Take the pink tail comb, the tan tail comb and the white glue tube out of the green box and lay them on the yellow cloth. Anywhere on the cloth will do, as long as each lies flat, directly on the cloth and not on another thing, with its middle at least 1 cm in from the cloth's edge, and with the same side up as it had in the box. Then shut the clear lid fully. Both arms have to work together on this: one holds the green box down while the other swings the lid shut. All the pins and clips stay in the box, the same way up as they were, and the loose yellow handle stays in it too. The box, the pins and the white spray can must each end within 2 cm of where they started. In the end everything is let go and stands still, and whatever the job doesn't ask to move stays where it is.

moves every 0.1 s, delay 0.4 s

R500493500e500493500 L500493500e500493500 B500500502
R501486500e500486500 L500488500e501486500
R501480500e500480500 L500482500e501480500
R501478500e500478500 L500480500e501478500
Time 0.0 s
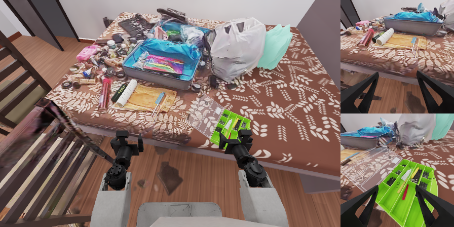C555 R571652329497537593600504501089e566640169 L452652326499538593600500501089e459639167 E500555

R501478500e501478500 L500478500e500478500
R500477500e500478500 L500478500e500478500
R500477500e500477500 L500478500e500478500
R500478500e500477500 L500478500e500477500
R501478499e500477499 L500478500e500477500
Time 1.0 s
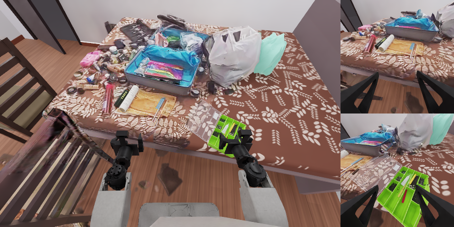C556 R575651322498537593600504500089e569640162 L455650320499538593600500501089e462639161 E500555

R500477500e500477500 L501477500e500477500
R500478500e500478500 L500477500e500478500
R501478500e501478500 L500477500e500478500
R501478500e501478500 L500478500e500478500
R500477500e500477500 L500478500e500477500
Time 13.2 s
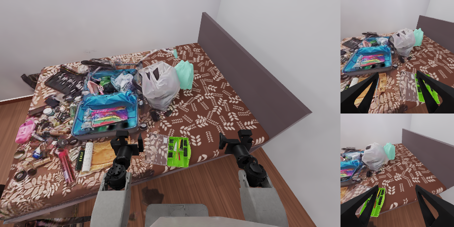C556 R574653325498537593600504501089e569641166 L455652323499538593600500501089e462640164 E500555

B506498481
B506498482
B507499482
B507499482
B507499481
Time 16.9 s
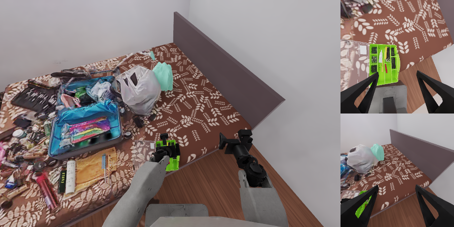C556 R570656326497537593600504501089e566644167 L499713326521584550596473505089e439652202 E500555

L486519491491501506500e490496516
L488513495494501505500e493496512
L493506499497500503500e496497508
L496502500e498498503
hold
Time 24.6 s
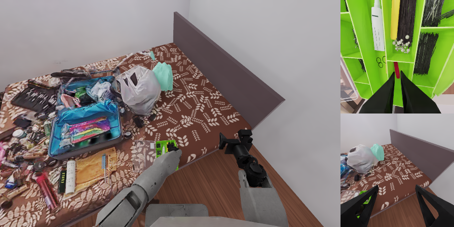C556 R570656326497537593600504501089e566644167 L496761319484599504598516510013e456650238 E500555

L501502498501500489500
L498501496501501491500
L499501496500501495493
L498501496499500498493
L498501496
L499501496
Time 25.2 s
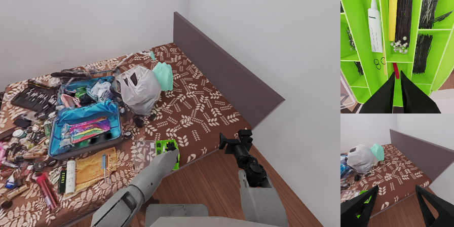C556 R570656326497537593600504501089e566644167 L497761320493600506599506509013e453650238 E500555

L500501496
L499501496
L500496495
L500490495
L499480494501500500500
L500471496502501499500
L501469496503501496500e472500486
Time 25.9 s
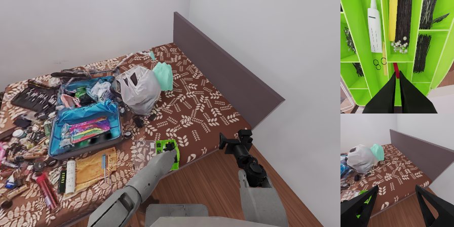C556 R570656326497537593600504501089e566644167 L497760320499600507600500509007e450650236 E500555

L500472496504501494500e469498487
L494485497503501497500
L494496497
L499501496
L502500497
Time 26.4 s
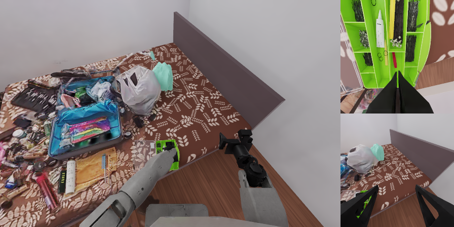C556 R570656326497537593600504501089e566644167 L499749320503599510600496509003e444651231 E500555

L503500497
L502500497
L502500497
L501499498
hold
hold
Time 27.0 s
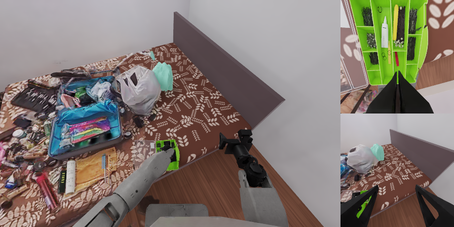C556 R570656326497537593600504501089e566644167 L496746320505599512599494509003e439650230 E500555

hold
L502497500498499506511
L505495499495499511511
L512500500496499506507
L514505502
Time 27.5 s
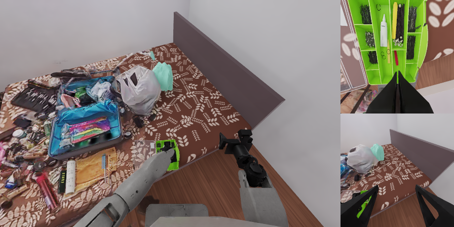C556 R570656326497537593600504501089e566644167 L497746319505599512599494509003e439650230 E500555

L503507503
L494508502e496496508
L496503502e495497507
L497498505
L497497504
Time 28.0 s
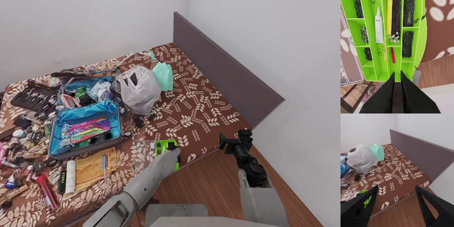C556 R570656326497537593600504501089e566644167 L500748317496600507599503509013e446651231 E500555

L497497504
L497498503
L497498503
L498498502
L499498501
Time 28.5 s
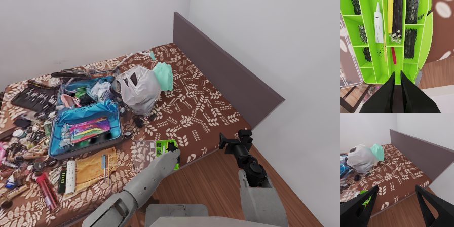C556 R570656326497537593600504501089e566644167 L500750317495600507599504509013e446651233 E500555

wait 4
L499501502
L498503504499500501500
L497504505
L499502503499500501500
L503502501499500501500
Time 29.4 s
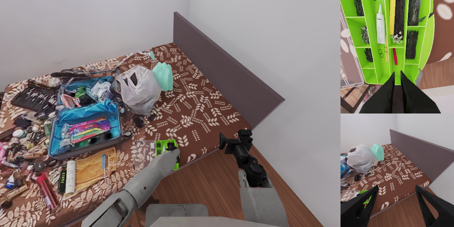C556 R570656326497537593600504501089e566644167 L499750317495600507599505510013e445650233 E500555

L503505499
L502506499498500501500
L500506499e502496510
L501505500499501502500e501496510
L499504502
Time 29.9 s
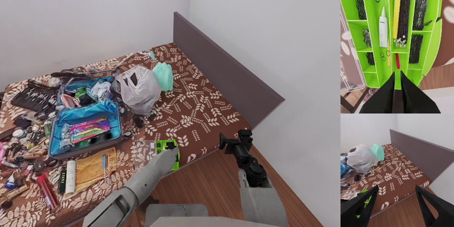C556 R570656326497537593600504501089e566644167 L497752319493600506599506511013e447650236 E500555

L497505502499500502500
L498506501
L500505500499500501500
L501505499
L500505499
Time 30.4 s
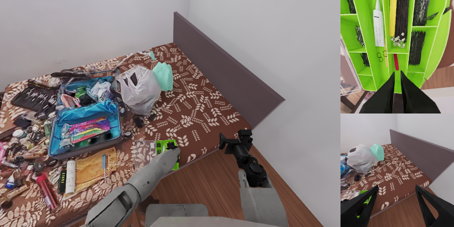C556 R570656326497537593600504501089e566644167 L497756319491600503599508510013e448649239 E500555

L500504499499500501500
L499504499
L500505500e501496507
L500505500e499496507
L499503501
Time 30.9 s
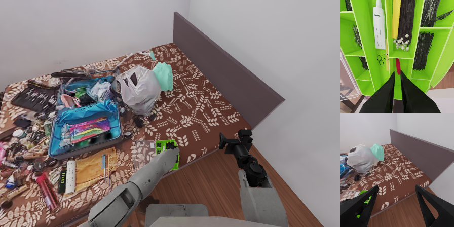C556 R570656326497537593600504501089e566644167 L496759319491600502599509511013e450649241 E500555

L497502501
L500500500
hold
hold
hold
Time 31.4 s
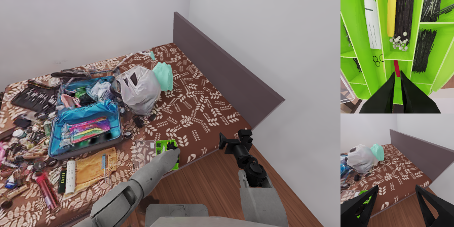C556 R570656326497537593600504501089e566644167 L497761319490600501599510510013e450648243 E500555

L499501500500500497500
L499502500501500493500
L502502499501500490500
L499501498501500492500
L499500497500500496500
L498501497
L499500497
L499500497
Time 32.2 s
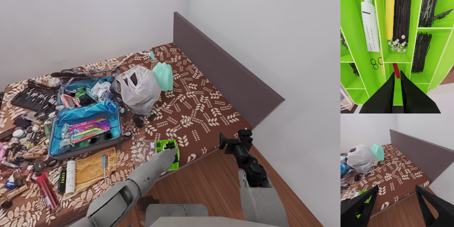C556 R570656326497537593600504501089e566644167 L498761320500600503600500510013e448648243 E500555

L499500497
L499500497
L500500497
L500500497
L500500497
L500500498
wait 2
L499499499500500500493
L499499499500500500493
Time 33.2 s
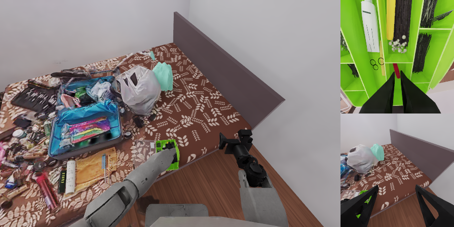C556 R570656326497537593600504501089e566644167 L498761320503600503599497511013e446648242 E500555

hold
hold
hold
hold
L499494499
L499488498
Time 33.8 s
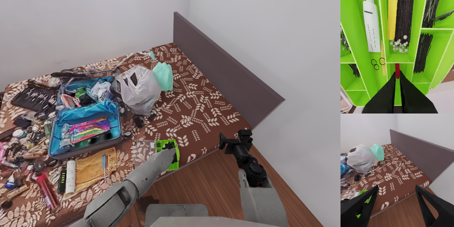C556 R570656326497537593600504501089e566644167 L498761320502600503599497511009e446648242 E500555

L498476500502500500500
L500466504503500499500
L502464506505500495500
L502467505506500493500e469494492
L500480503504500496500e478494498
L495491505
L500494507
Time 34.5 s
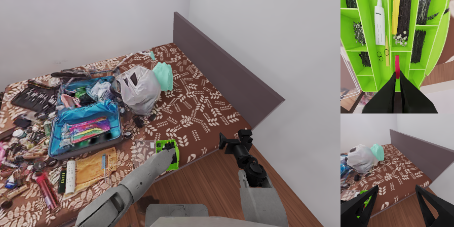C556 R570656326497537593600504501089e566644167 L497755318502600504599498511009e441649238 E500555

L503494506
L503494507
L503494507
L503495504
L502496503
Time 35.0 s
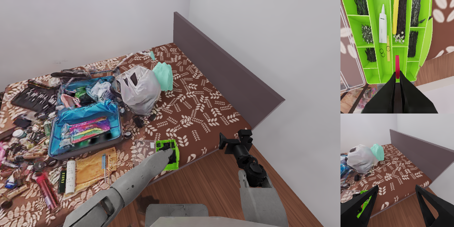C556 R570656326497537593600504501089e566644167 L496748317508599508599492510009e433648235 E500555

L500497503
L500497502
L500498501
hold
hold
hold
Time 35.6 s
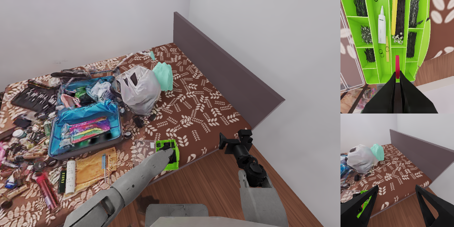C556 R570656326497537593600504501089e566644167 L497748318508599508599491510009e433648235 E500555

L492491499
L485483497502500501500
L470474495504500501500
L457473490504500501500
L446477486503499501500
L440480486501498502500e445477484
L438486486500498502500e448475488
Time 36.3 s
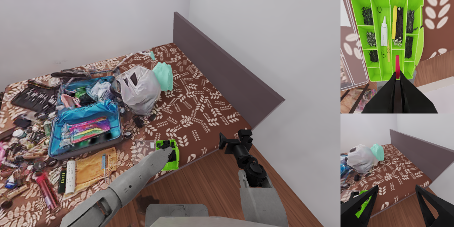C556 R570656326497537593600504501089e566644167 L495741320508599512599491509009e428646234 E500555

L435489488499498502500
L434494490499497502500
L435500486498498502500
L438501484498498502500
L439501484498498501500e462469491
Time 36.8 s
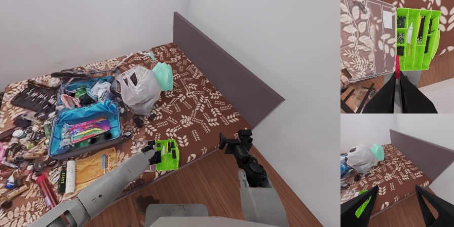C556 R570656326497537593600504501089e566644167 L471731315507599516599491511009e406638226 E500555

L438501485498498501500e464468493
L432499489499498503500
L433497491499497502500
L434499488498497502500
L435502484498498502500
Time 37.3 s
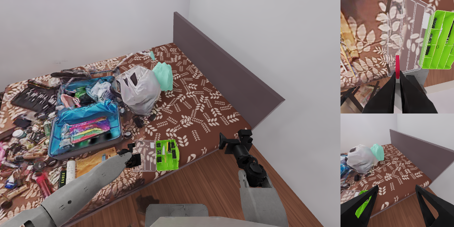C556 R570656326497537593600504501089e566644167 L444730310505599514599492515009e389628220 E500555

L436502485498498502500
L435501485498498502500
L435500486498497502500
L433498487498497503500
L434498487498498503500
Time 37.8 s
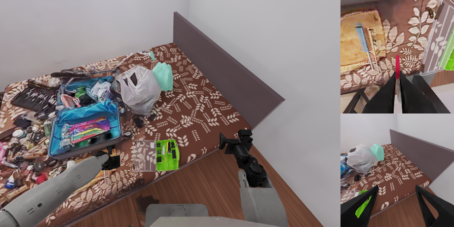C556 R570656326497537593600504501089e566644167 L412729306504599514598494519009e375613217 E500555

L435500487499498502500
L436501487498497502500
L438510486498497503500
L443517488498497502500
L456528489497498501500
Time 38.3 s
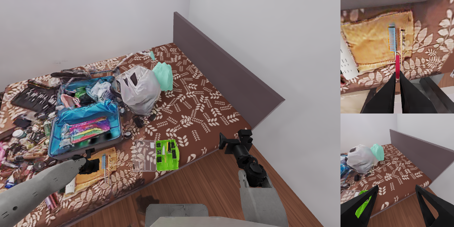C556 R570656326497537593600504501089e566644167 L382730301501599513597496523009e368604215 E500555

L470534495496498499500
L484536499497499498500
L492536501498499498500
L495532502498499499500
L498529503
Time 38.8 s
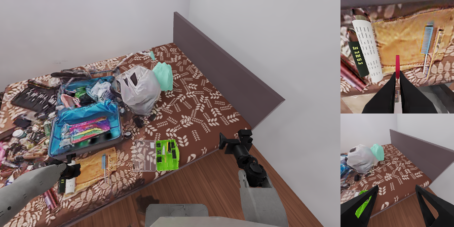C556 R570656326497537593600504501089e566644167 L353738295498600509597500526009e369605217 E500555

L500522504499499499500
L499518502
L499512502499499500500
L499508502
L500503501499500499517
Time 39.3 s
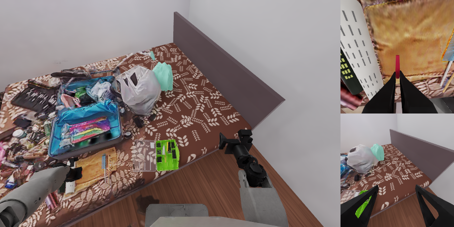C556 R570656326497537593600504501089e566644167 L349755294500600504597499526009e381619227 E500555

L499500500500500500517
L498499500500499500512
L498499498
L498499498
L499499498
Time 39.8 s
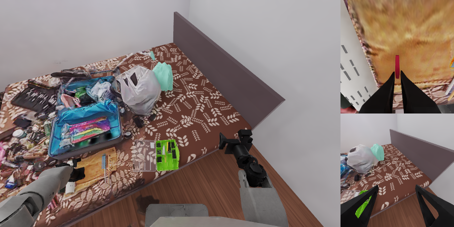C556 R570656326497537593600504501089e566644167 L350761294501600503596498526018e388624233 E500555

L499499499
hold
hold
hold
hold
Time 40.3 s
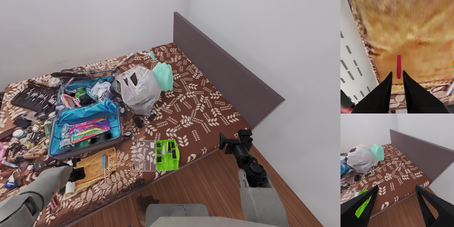C556 R570656326497537593600504501089e566644167 L349760294500600503596499527025e388624234 E500555

hold
hold
hold
hold
hold
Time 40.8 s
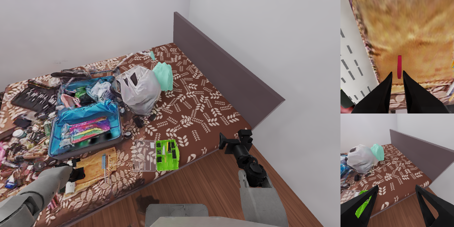C556 R570656326497537593600504501089e566644167 L349760294500600503596499527025e388624233 E500555

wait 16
L498496499
L495493499
L494489499
L493486499
L494478497500501501500
L496471496501501501500
L500458496503501501500
L501450496503500503500
L517450500503501502492e465455473
L531454505502503501492e472459481
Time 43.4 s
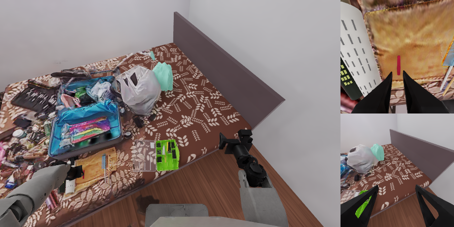C556 R570656326497537593600504501089e566644167 L348755296500600504596498527025e383620231 E500555

L544469511501504501495
L552483516502503500500
L558494517501503499500
L558499518501503499500
L558501519501503499500
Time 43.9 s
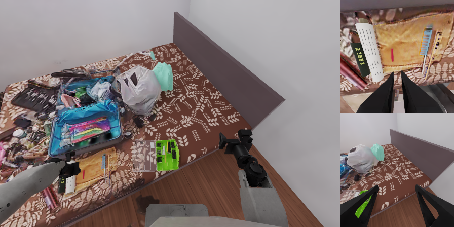C556 R570656326497537593600504501089e566644167 L356733298497600509596500526017e368602218 E500555

L560499521501503499500
L560498522
L560498523502502499500
L560498522502503499500e517517516
L559498521501503499500e518517518
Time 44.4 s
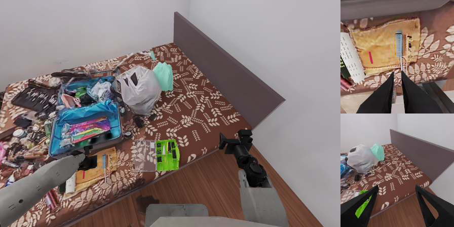C556 R570656326497537593600504501089e566644167 L382731307497599512597500523017e371607219 E500555

L556496524502502500500
L556495526502502500500
L560497523502503499500
L560497523502503499500
L560498521
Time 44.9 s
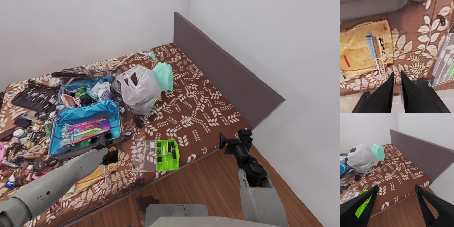C556 R570656326497537593600504501089e566644167 L409732316497599512598501519017e379617226 E500555

L559498522501502500500e529515525
L558498522501502500500e529512527
L555495525502502500500
L554495527502502500500
L556498524
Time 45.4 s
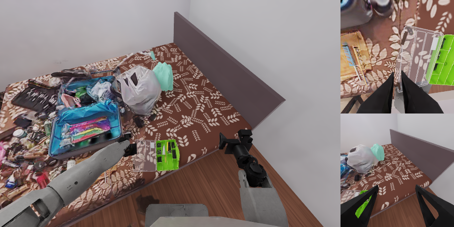C556 R570656326497537593600504501089e566644167 L437731327497599515599501515017e393628234 E500555

L556504521501502500500
L555509519502503500500e539508526
L546516516500502500500e538504526
L537518517499501499500
L525520515498500500500
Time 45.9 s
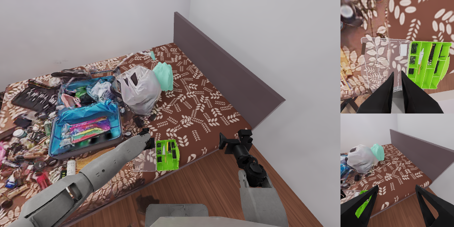C556 R570656326497537593600504501089e566644167 L463732338497599516599501512017e409635246 E500555

L519521511497500501500
L514520506497500500500
L511517504498500500500
L507513501
L503509502499500501500
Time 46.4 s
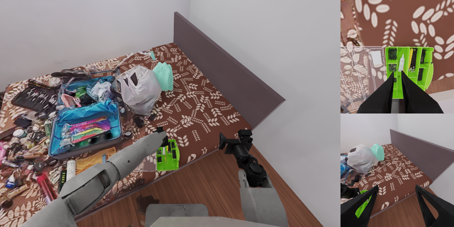C556 R570656326497537593600504501089e566644167 L482742345498599514599500510017e428638257 E500555

L502503501e504496507
L498500501e499495505
L499497503
L497497503
L498497502
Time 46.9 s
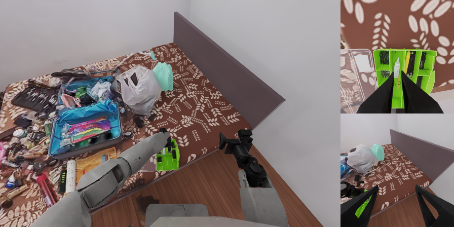C556 R570656326497537593600504501089e566644167 L487750345498599511599500510017e438639261 E500555

L497498501
L498499500
hold
hold
hold
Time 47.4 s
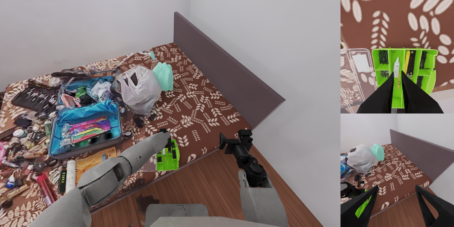C556 R570656326497537593600504501089e566644167 L487750345498599510600501510017e438638263 E500555

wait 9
L499502501499501500500
L498506501498501500500
L498508502497501500500
L500509500
L502510500498500500500
L501511500
L500511500498500500500
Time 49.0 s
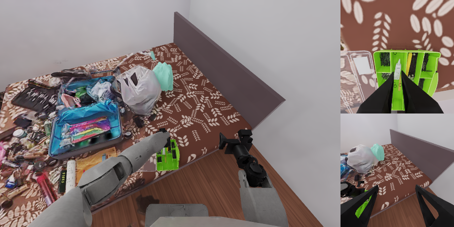C556 R570656326497537593600504501089e566644167 L486751346498599510600501510017e439638263 E500555

L501509500
L500507500
L501506500
L500505500e508495507
L500503500e506495507
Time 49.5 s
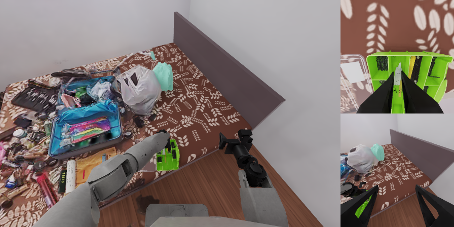C556 R570656326497537593600504501089e566644167 L486757346499600507600500510017e446637266 E500555

L499500502
L499499502
L499499501499500500489
L499499501499500500489
L499499501500500500491
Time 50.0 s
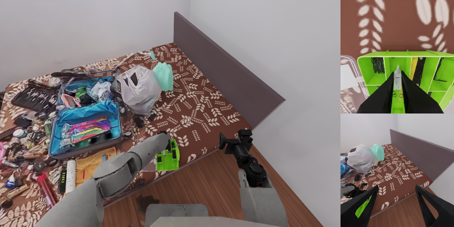C556 R570656326497537593600504501089e566644167 L486761345499600506600501508017e449636268 E500555

L499499500500500500491
L500499499500500500491
L498493499
L496487499
L496477500
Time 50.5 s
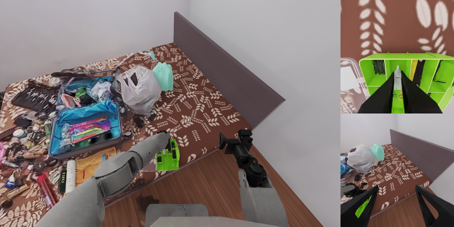C556 R570656326497537593600504501089e566644167 L486760346499600506600501509015e449636268 E500555

L495471499502500499490
L497470498504500495490
L496472496504501493490
L493485496502500497490
L493496498
hold
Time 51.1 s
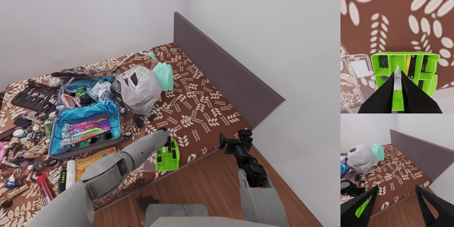C556 R570656326497537593600504501089e566644167 L487750347501600509600498508015e440636266 E500555

L504499498
L503499498
L502500498
hold
Le497496503
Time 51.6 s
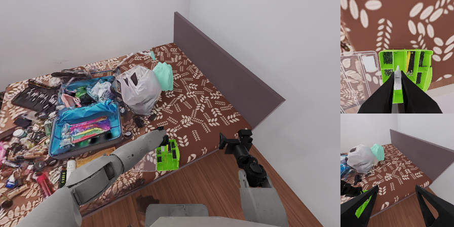C556 R570656326497537593600504501089e566644167 L484745347504599511600495508015e430635263 E500555

Le497496503
L498498501
L498496504
L499498501
hold
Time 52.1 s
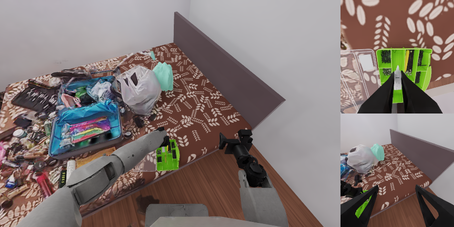C556 R570656326497537593600504501089e566644167 L485746346505599511599494509015e430635263 E500555

L500498501
hold
hold
hold
hold
